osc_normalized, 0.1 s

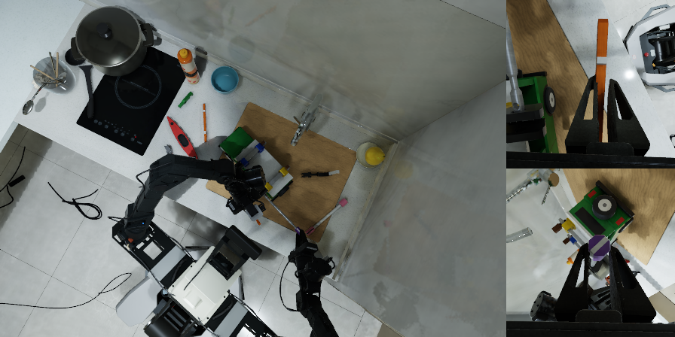R 330 -136 166, 60 60 -53, -69 6 -72, 17. L 280 46 162, -16 -55 -82, -97 26 2, 8. Camera 237 8 1458, 12 10 -99, 65 -76 1

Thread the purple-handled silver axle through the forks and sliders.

[0.000, 0.000, 0.000, 0.000, 0.000, 0.000, 1.00, -0.017, 0.005, -0.017, 0.022, -0.058, -0.094, 1.00]
